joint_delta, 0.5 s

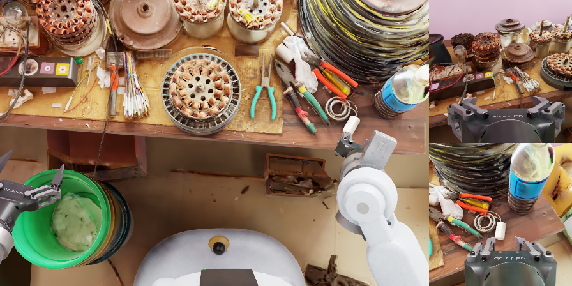R joints -87 61 19 131 80 -39 78, 353 -296 502, 50 -23 -84, -43 -90 -1, 38. L joints 129 -70 -75 -136 -27 29 30, 303 353 612, 79 -19 -58, -27 -96 -6, 102. Camera 142 16 1583, 19 0 -98, -2 -100 0

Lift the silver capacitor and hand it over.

R574479429460563583576499
